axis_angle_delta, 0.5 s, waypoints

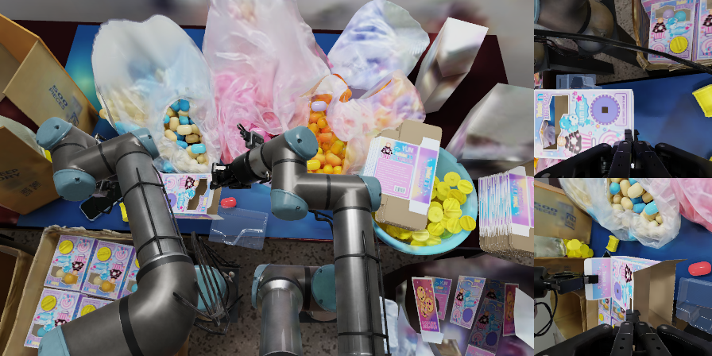R 254 139 283, -4 70 -71, -8 -71 -70, 1. L 282 341 206, -5 -42 -90, 13 89 -43, 2. Camera -103 0 1209, 38 0 -93, 0 -100 0

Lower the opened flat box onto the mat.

right position: -1.3 1.4 -3.7; rotation: 0.98 -0.11 -0.15 5.5; gripper: 0.1
left position: -1.0 1.7 -1.1; rotation: 0.99 -0.07 -0.14 6.0; gripper: 0.0
